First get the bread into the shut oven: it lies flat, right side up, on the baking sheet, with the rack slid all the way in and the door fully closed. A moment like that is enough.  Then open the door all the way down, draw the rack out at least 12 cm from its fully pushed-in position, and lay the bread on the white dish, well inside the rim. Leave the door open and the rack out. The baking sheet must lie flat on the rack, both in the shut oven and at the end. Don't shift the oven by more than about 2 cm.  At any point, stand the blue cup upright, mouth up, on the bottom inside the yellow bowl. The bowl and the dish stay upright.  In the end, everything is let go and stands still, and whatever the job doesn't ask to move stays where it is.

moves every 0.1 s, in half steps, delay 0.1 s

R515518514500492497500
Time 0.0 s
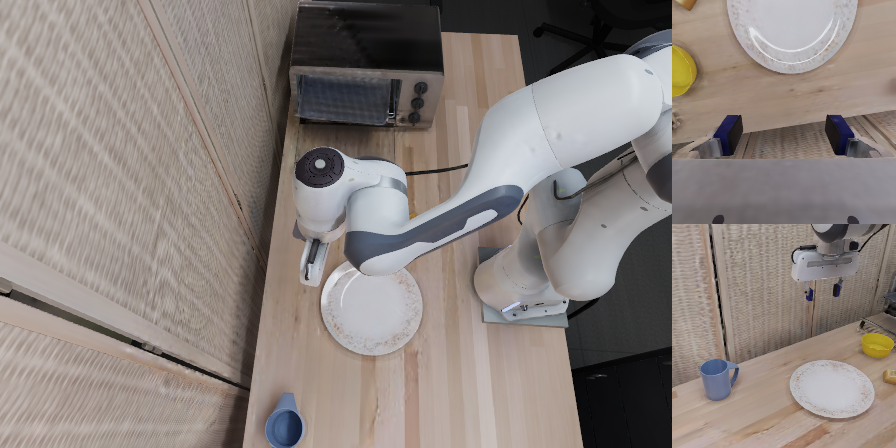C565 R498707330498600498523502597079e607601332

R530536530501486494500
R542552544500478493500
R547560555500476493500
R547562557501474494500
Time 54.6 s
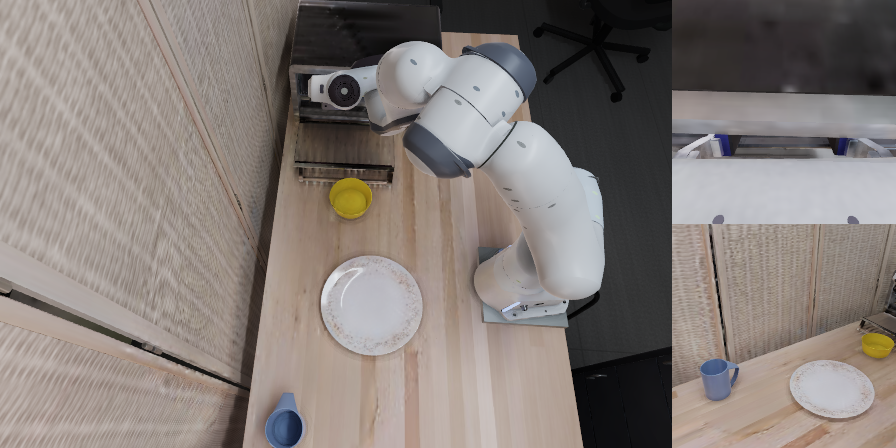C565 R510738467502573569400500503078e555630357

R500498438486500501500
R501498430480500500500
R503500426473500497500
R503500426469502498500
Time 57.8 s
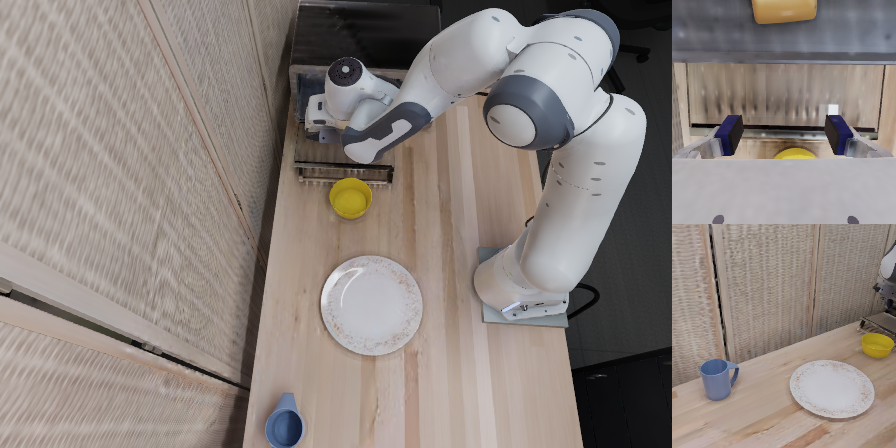C565 R510739425500598520400500503078e579612357

R497502502
R497502502
R497502502
R497502502
R497502502
R497502502
R497502502
R497502502
R497502502
R497502502
R498502504
R498502504
R498504501
hold
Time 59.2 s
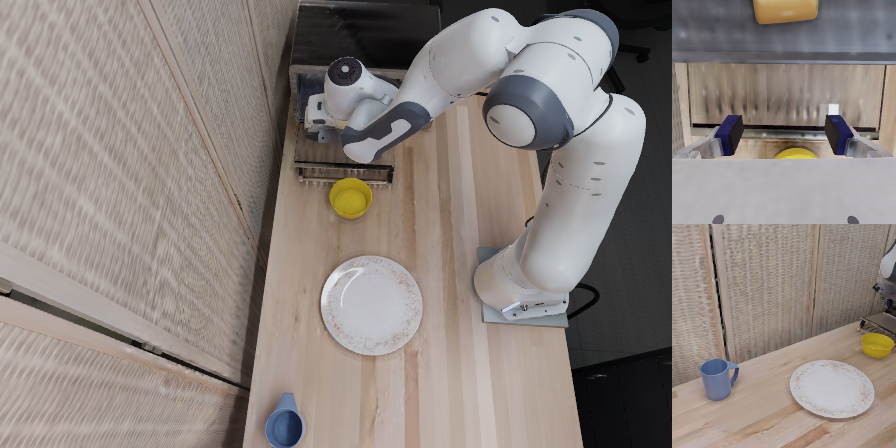C565 R509739425500598520400500503078e578613357

hold
hold
hold
hold
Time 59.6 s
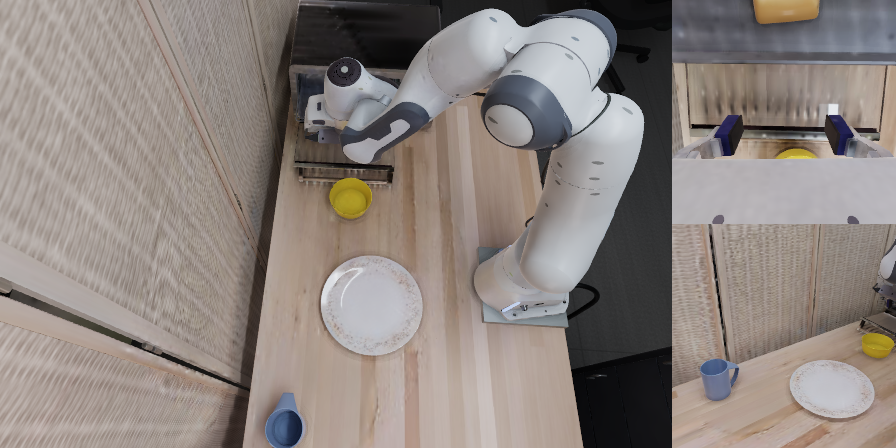C565 R509739426501598520400500503078e578613358

hold
R501480509
R500462517
R502456540
R505454558
R510466575
R511478586
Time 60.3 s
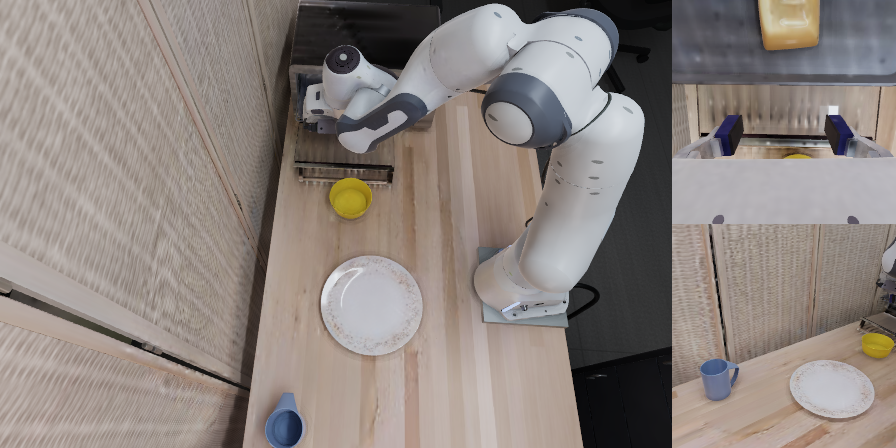C565 R509734433500598520400500503078e579613359

R507492564
R502502560
R497508554
R494508554
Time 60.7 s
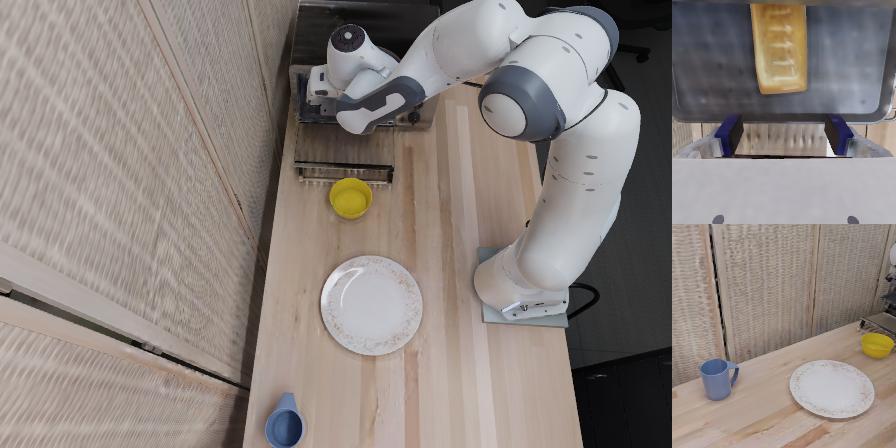C565 R511732443500598521400499503078e579615362

R495506544
R497514530
R497520520
R499518508
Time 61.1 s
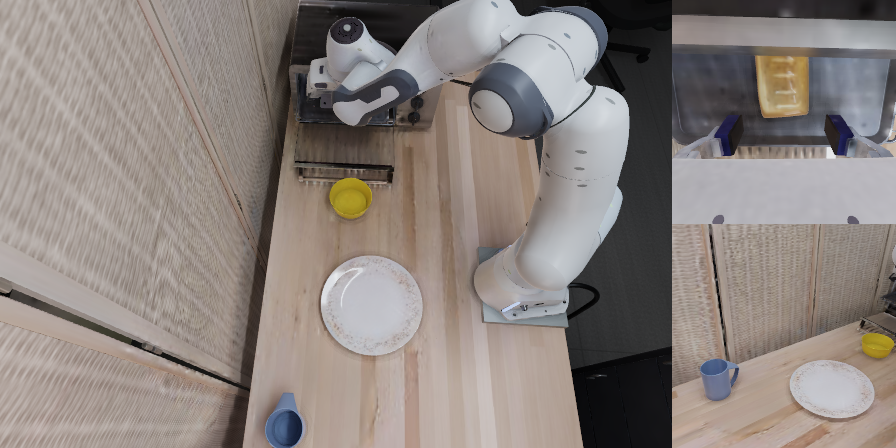C565 R510734448501598521400500503078e577617365

R498520507
R498518504
R498518504
R496518505
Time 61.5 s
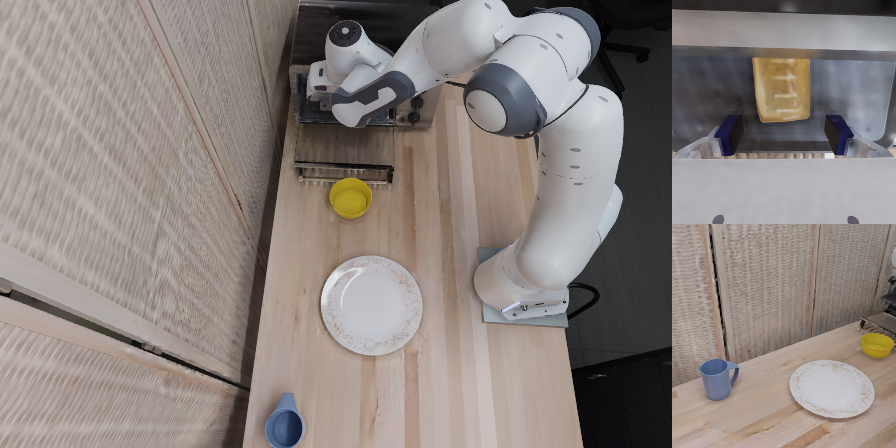C565 R510737448502598520400501503078e576618366

R496520505
R496520508
R496516508
R496510508
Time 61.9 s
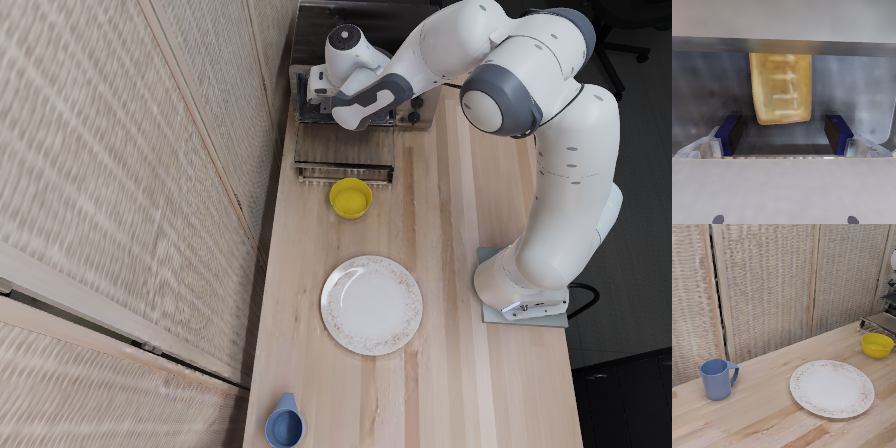C565 R511739448502598519400501503078e575619367

R496504508
R496502505
R498502504
hold
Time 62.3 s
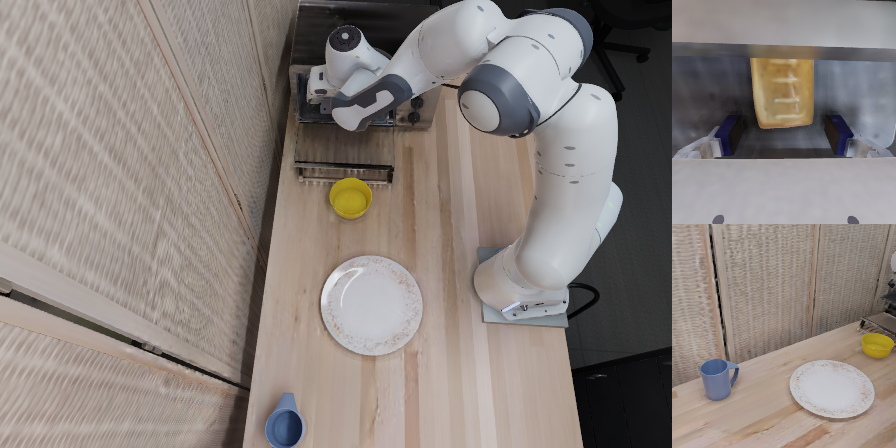C565 R510740449501598520400500503078e574620368

hold
hold
R499500486
R499500471
R499500458
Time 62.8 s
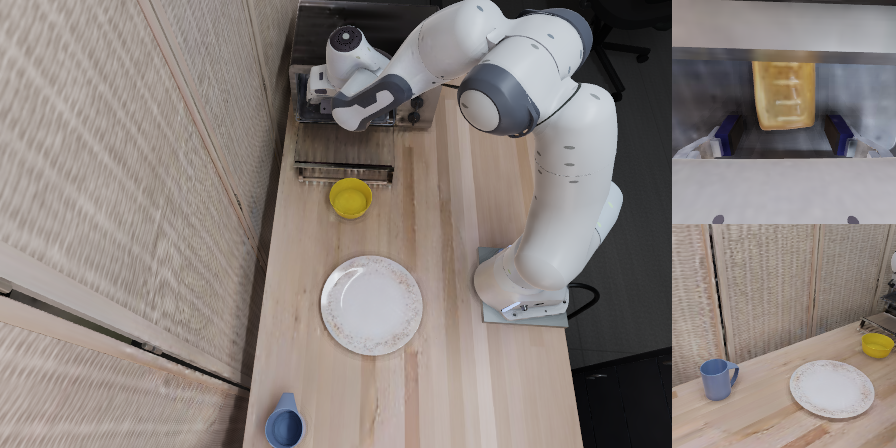C565 R509740449500598520400500502078e574620368

R504500448
R506500436
R507502428
R509502424
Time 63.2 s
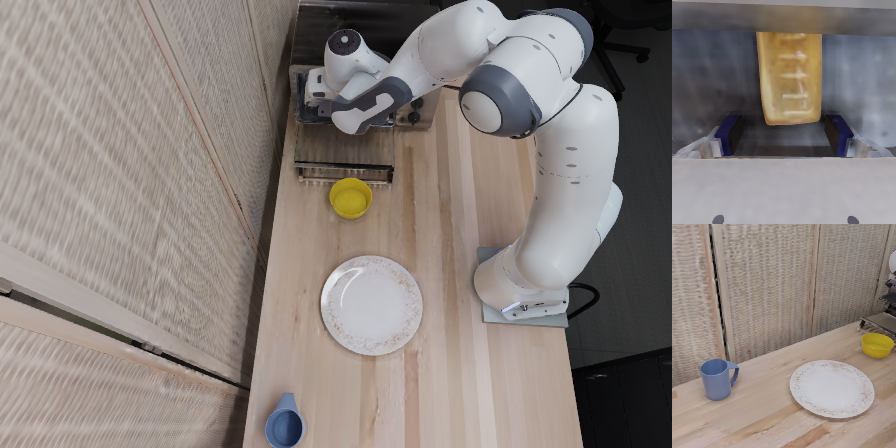C565 R508740445499598520400499502079e575619366

R512502425
R514502428
R515502429
R516502434
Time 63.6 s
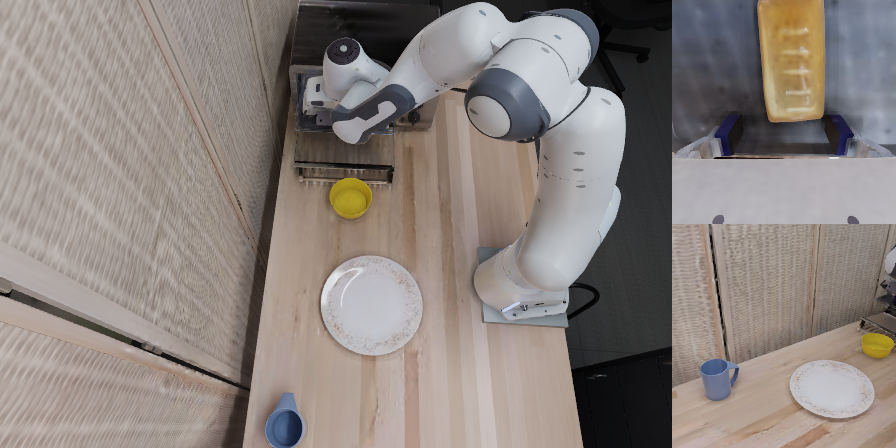C565 R507740437499598519400498503079e575617363

R517502438
R516502444
R517502455
R518502460
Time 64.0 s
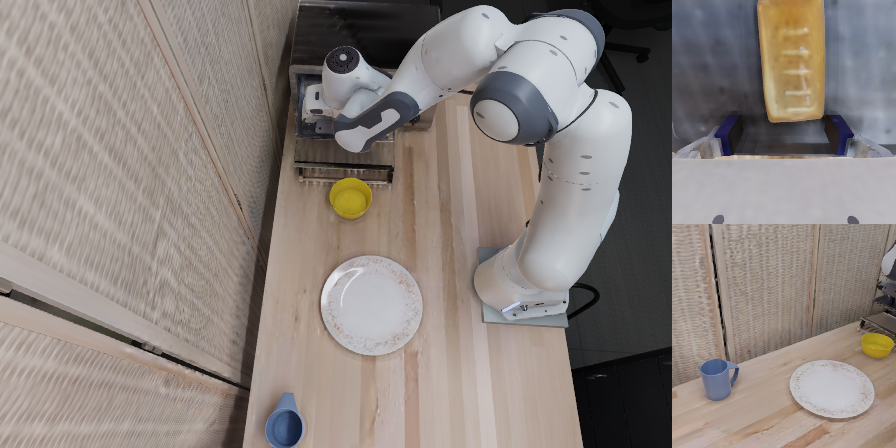C565 R507740432499598519400498503079e576615361

R517502463
R519502461
R518502460
R518502460
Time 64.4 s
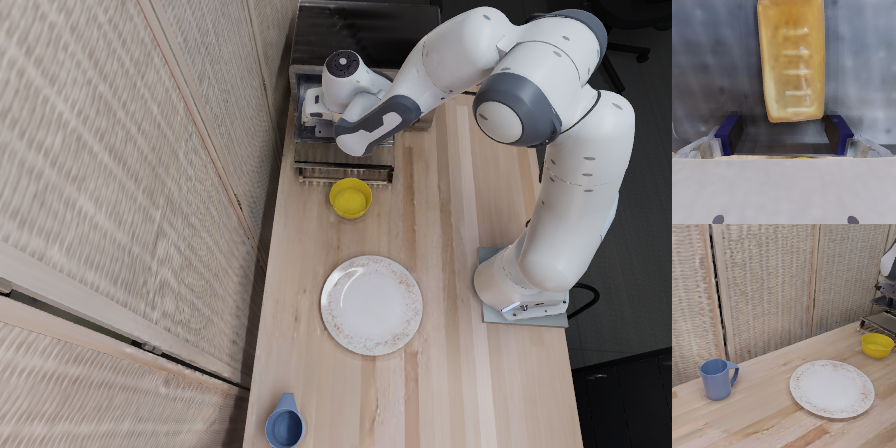C565 R507740429499598519400498503079e576615360

R518502467
R519502471
R518502477
R519502479
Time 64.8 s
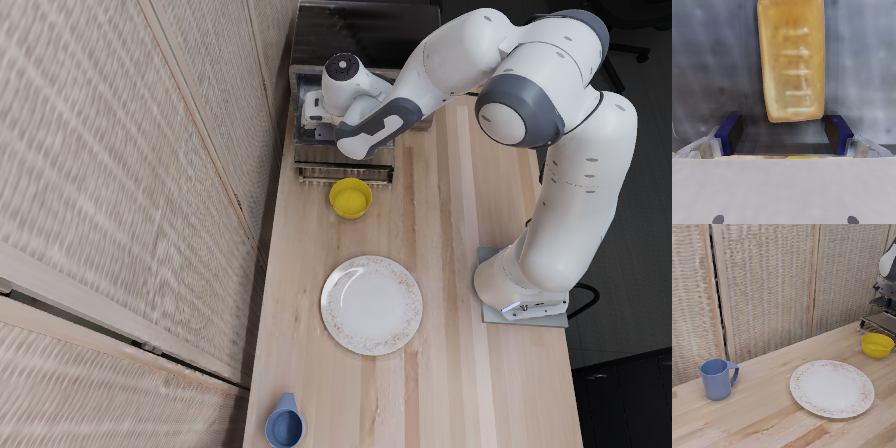C565 R507740428499598519400498503079e577614359

R519502479
R519502479
R519502479
R519502479
R519492479
R519480479
R518474484505500496500
R519466489505498496500
R519470509505496496500
R520474520504494495500
R521480522504494495500
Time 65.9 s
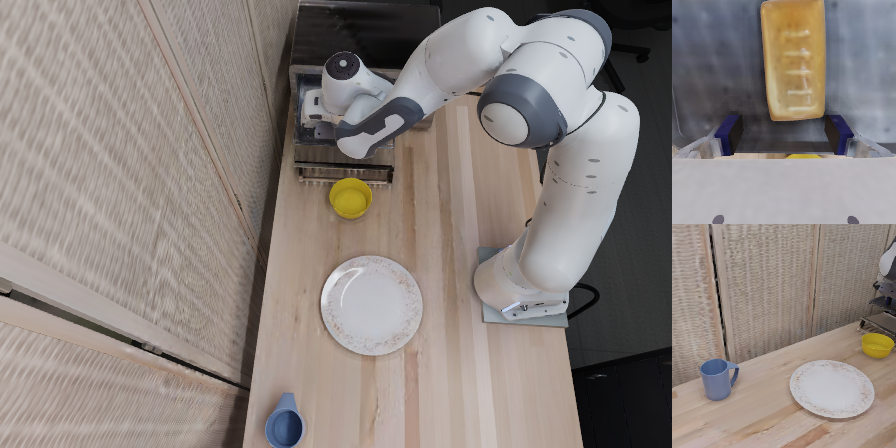C565 R507738428498598519400497503079e577614359

R518484529504494495500
R516488528502494493500
R512492526502494493500
R509496526501494494500
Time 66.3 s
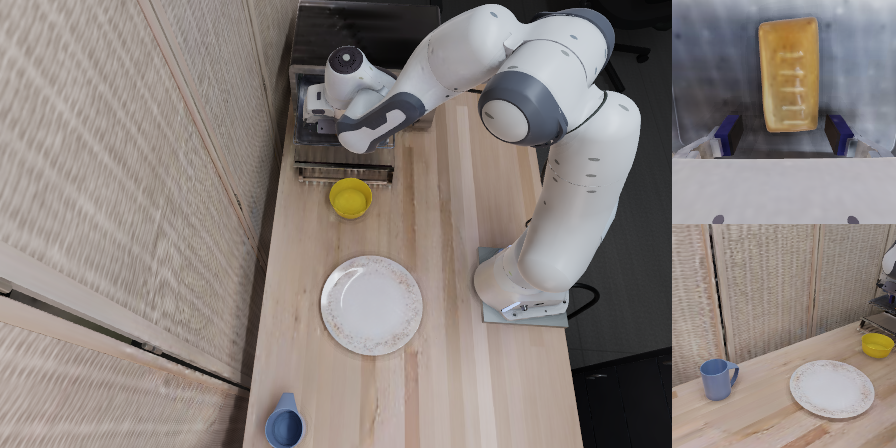C565 R508737432497598520400497501079e578614360

R508498521501494494500
R507506517501496494500
R505510514501496494500
R504514509501496494500
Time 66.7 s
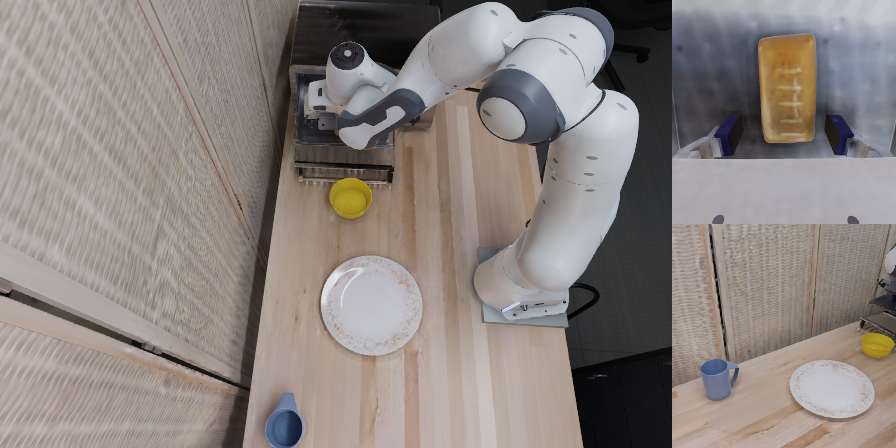C565 R508737434498598521400498500079e578614361

R503512508501496494500
R503506508
R503502508
R505498506
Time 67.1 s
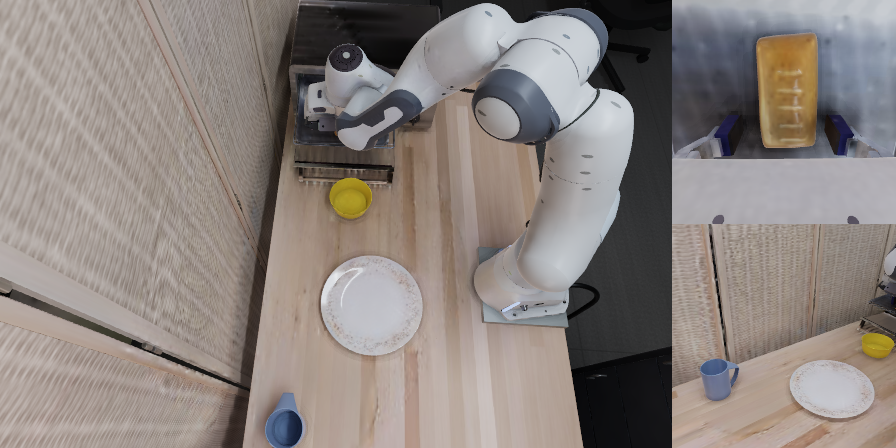C565 R508739435498598520400498499079e577615362

R505496506
R506496505
R506496505
R506498505
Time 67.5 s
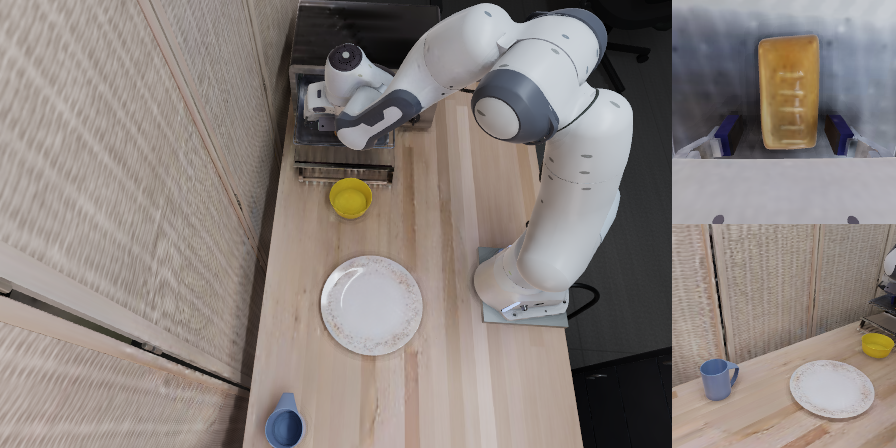C565 R508739435498598520400499498079e577615362

R505498504
R504498502
hold
hold
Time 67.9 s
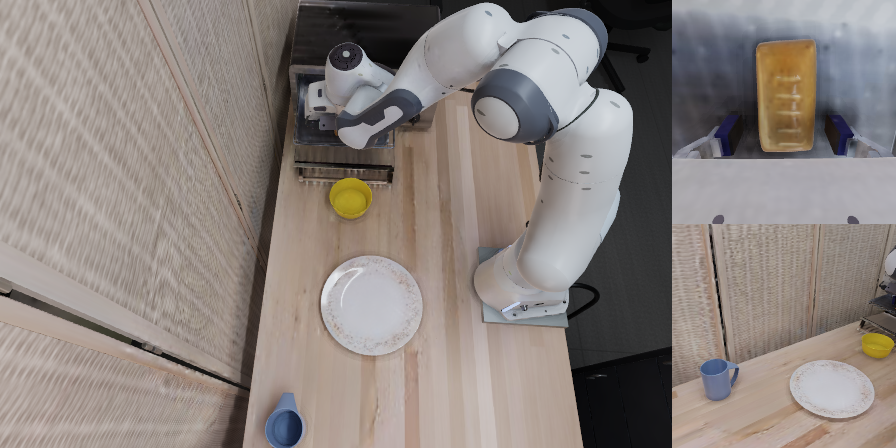C565 R509739436499598521400500498079e577615362

hold
hold
R500500497500502500460
R500500497500502500460
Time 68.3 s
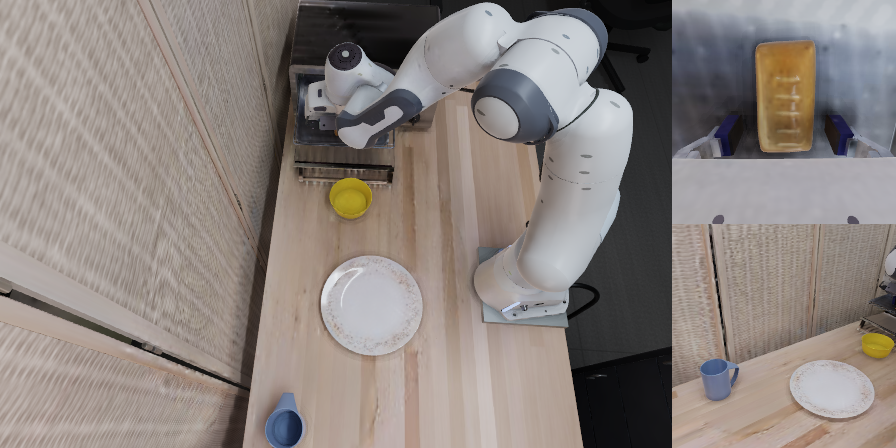C565 R509739436500598521400500497064e577615362

R499500498500502500468
R498500497500502500484
R498500497500502500485
R499500498500502500485
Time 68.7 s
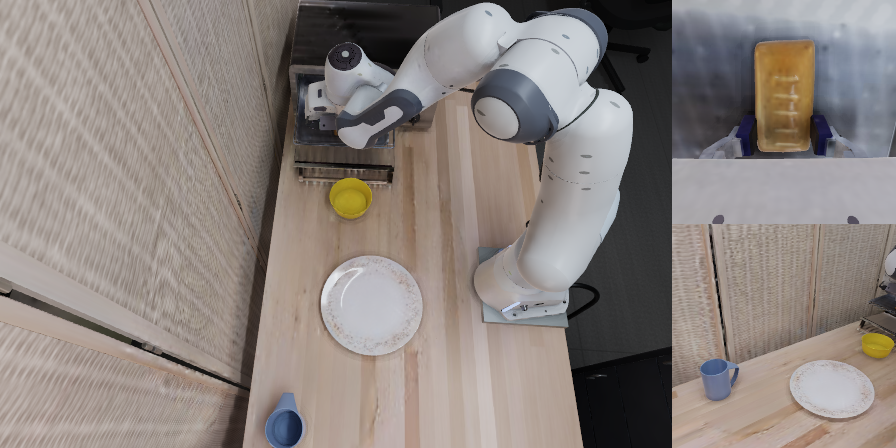C565 R509739436500598521400500498047e577615362

R500500500500500500485
R500460500
R500422500
R504400478
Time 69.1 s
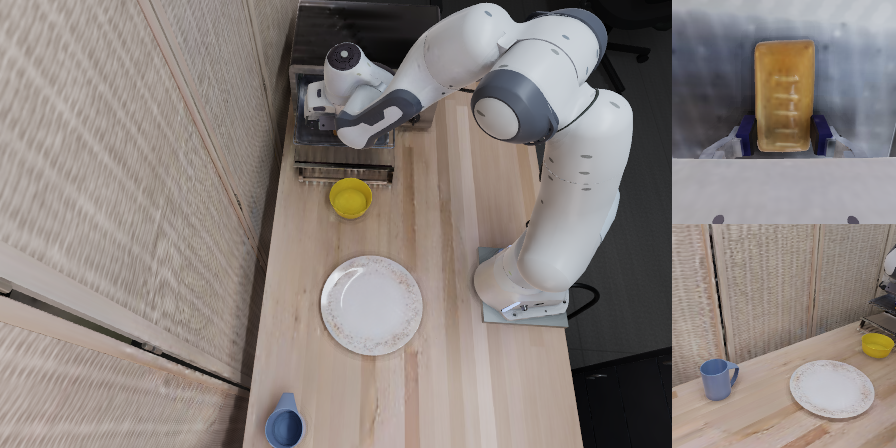C565 R509738436500598521400501498047e577615361

R511388450
R518418420
R525454398
R531492386
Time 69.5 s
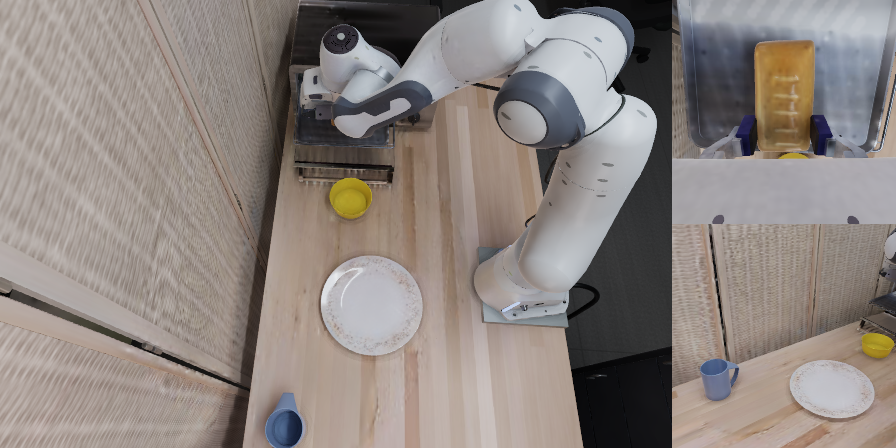C565 R508725432501598521400501498047e582610356

R532514385
R529520387
R525520392500498507490
R524518394500498507490
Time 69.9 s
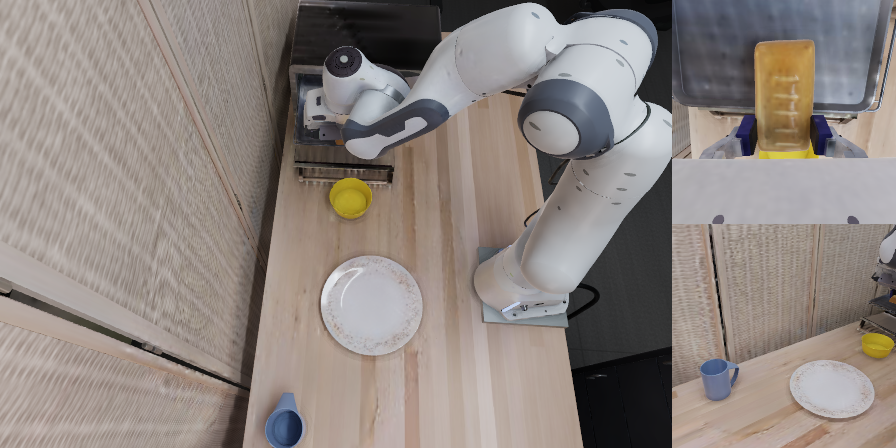C565 R511728416503598520400503499047e587607349

R525514395500496507490
R527512394500496507490
R525512395500496507490
R527512394500498507490
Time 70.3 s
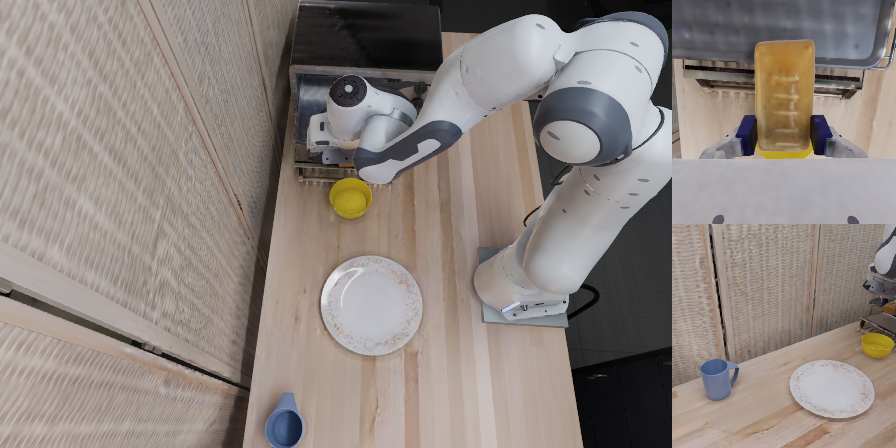C565 R513732402502598520400503498047e590605346

R525512395500498507490
R525512395500498507490
R525512395500498507490
R525512395500498507490
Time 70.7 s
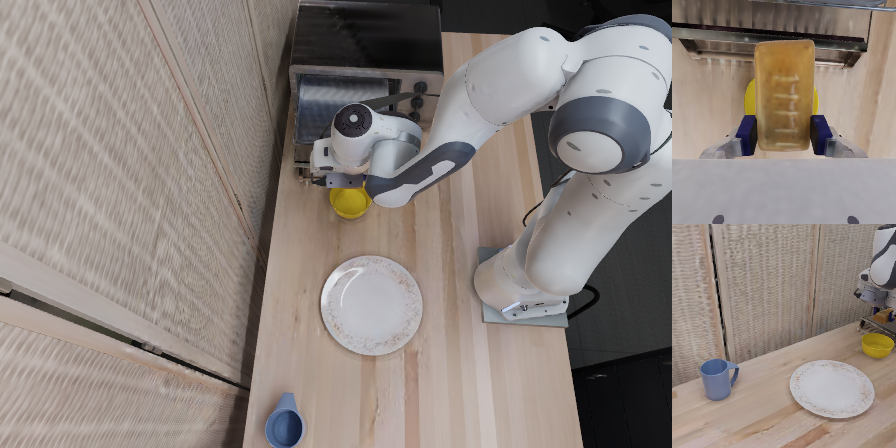C565 R515736388502598520400502499047e592604342

R526512397500496507490
R526512397500496507490
R525512398500496507490
R526512400500498507490
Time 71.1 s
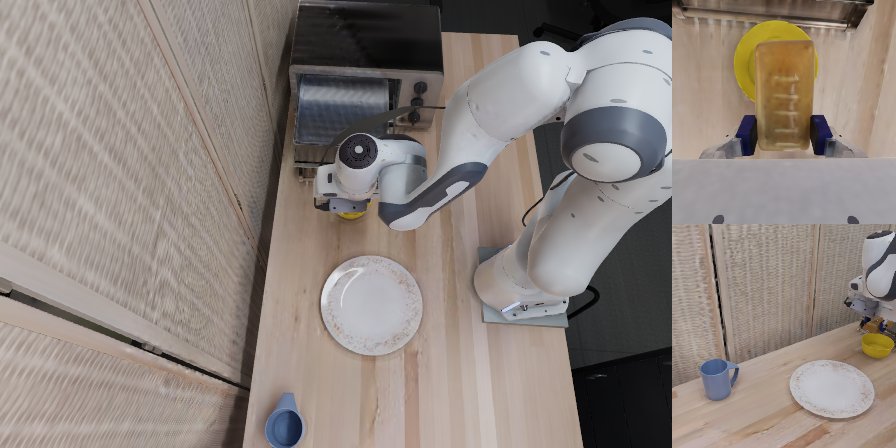C565 R517740374502598521400502498047e592603340

R526512400500498507490
R526512400499498506490
R526512400499498506490
R524510401499496506490
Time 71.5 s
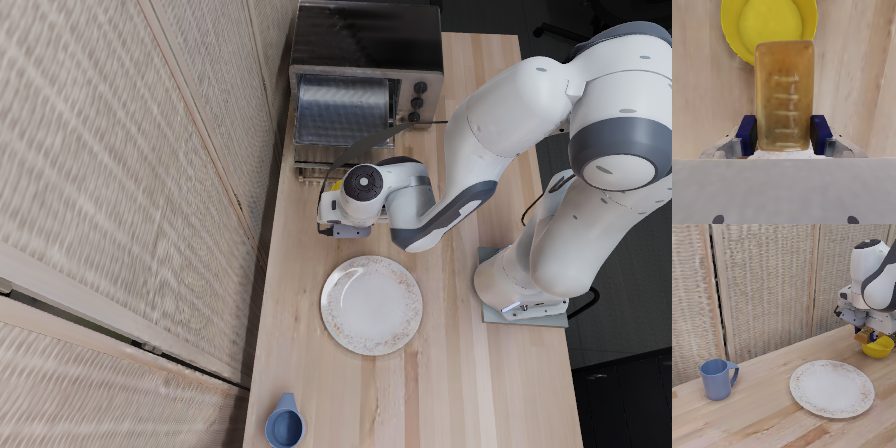C565 R519744360502598521400502498047e592603337

R524512401500496507490
R525512402500498507490
R525514402498498507490
R525516402496498505490
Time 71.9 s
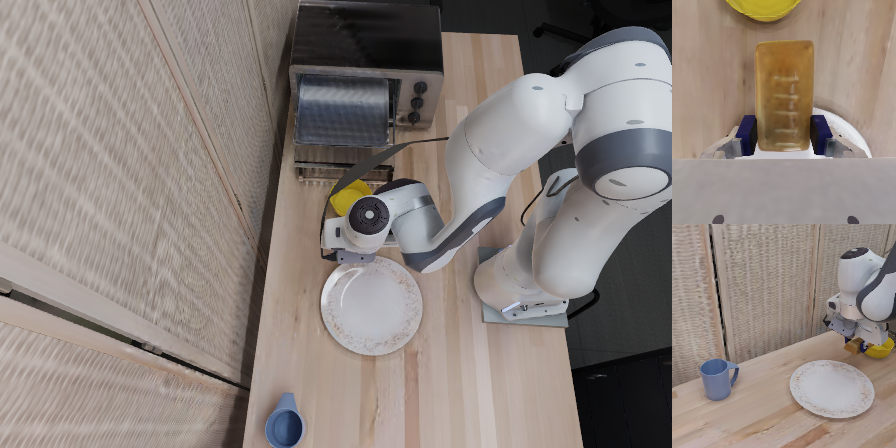C565 R521746346501598522400502498047e592603334

R525520402496496505490
R524522401496498505490
R524526401496498505490
R523530399
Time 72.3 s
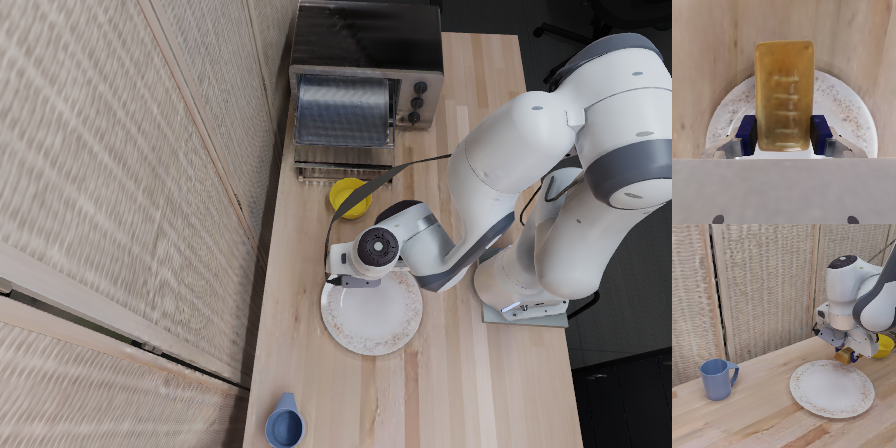C565 R524749333500597523400500498047e590603332

R523534399494498502490
R521540403493498500490
R517544408494498499490
R509536431496498501490
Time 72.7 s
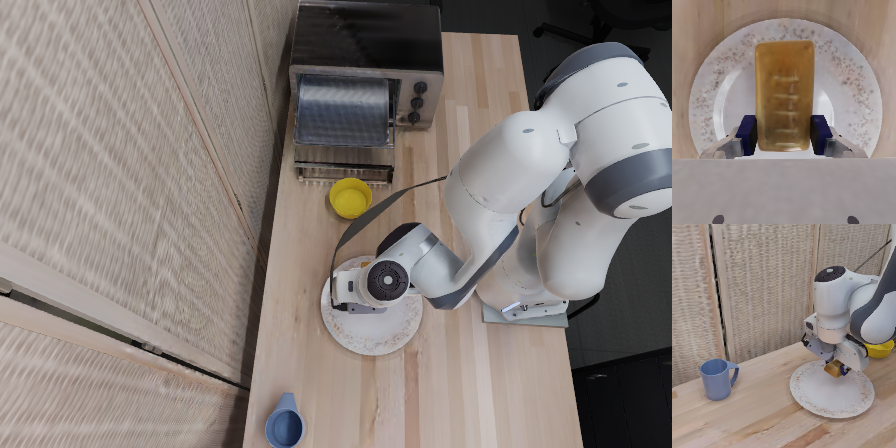C565 R527753320499597523400499497047e587605329

R504544448494498499490
R501548464493498500490
R502552472493498500490
R501542477493500500490
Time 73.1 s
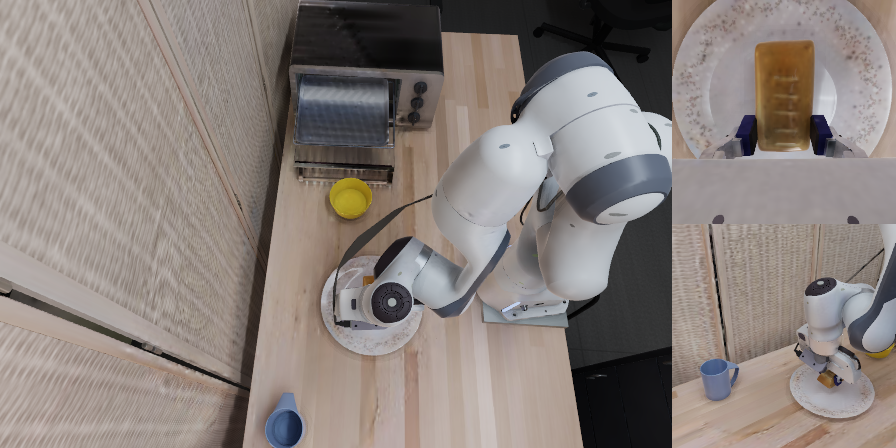C565 R528758315498597524400499497047e580607329

R501538482492500499490
R500532483493498500490
R499530486493498500490
R501528484493498500490
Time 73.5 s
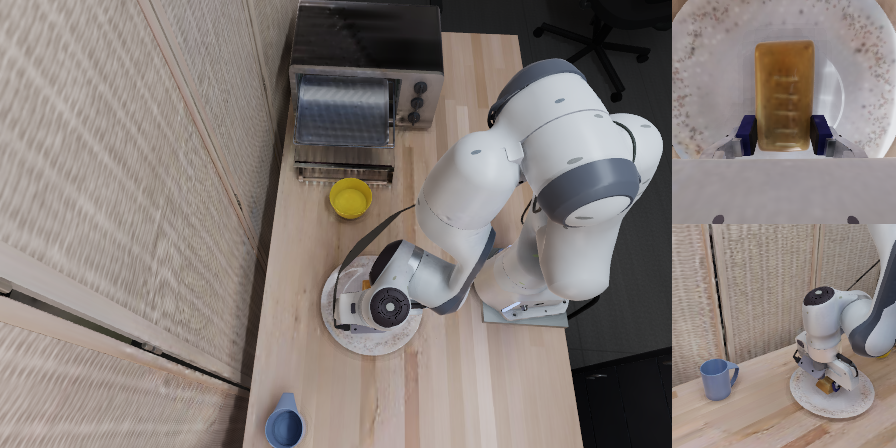C565 R527762314498597524400499497047e575610329

R501528484493500500490
R503526483493500500490
R503526483492500499490
R503520483492498499490
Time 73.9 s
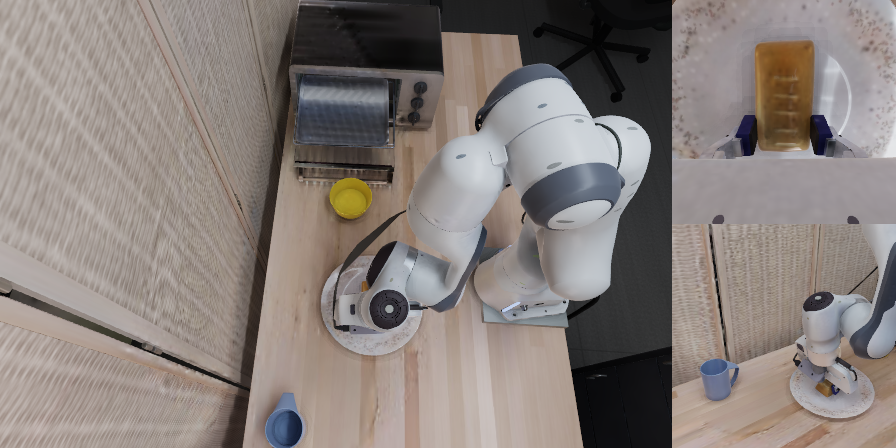C565 R527766314498597524400499497047e571612329

R503514483492498499490
R504510485493498500490
R505506484493498500490
R505504484493500500490
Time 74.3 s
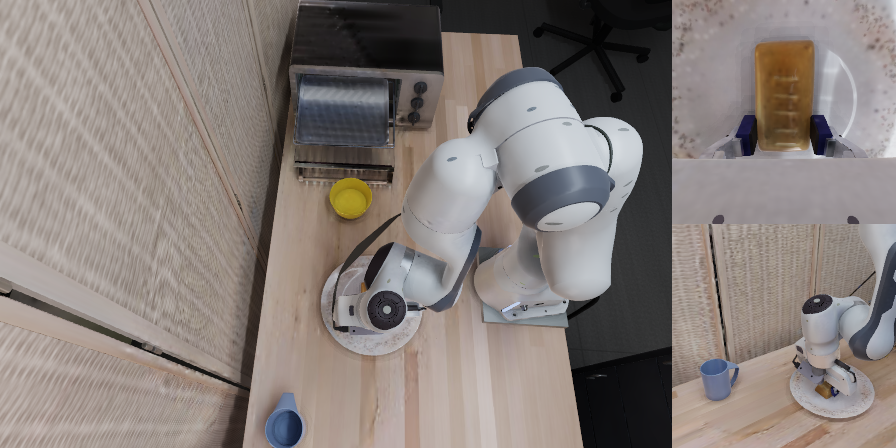C565 R527767314499597524400500497047e569613329

R505504484493500500490
R506504488494500499490
R507504492
R506502495
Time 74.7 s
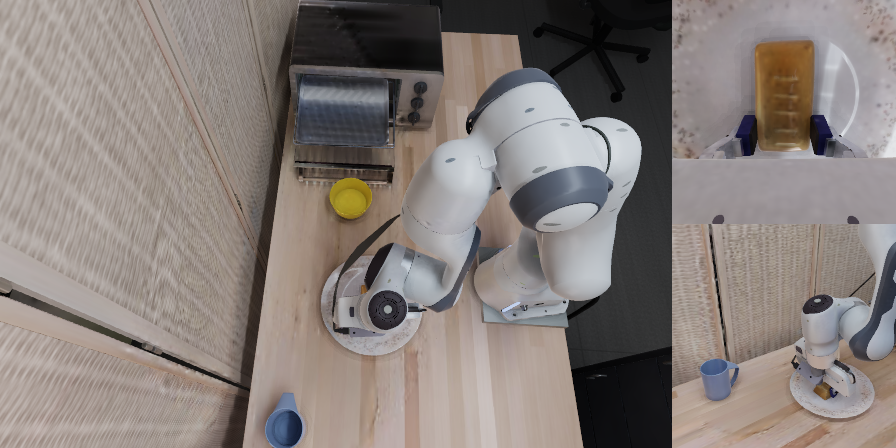C565 R527767313499598521400499496047e569613329

R505500496
R506500498
R504500499
R504500499
R504500499
R504500499
R504500499
R504500499
R504500499
hold
R504500499500500500525
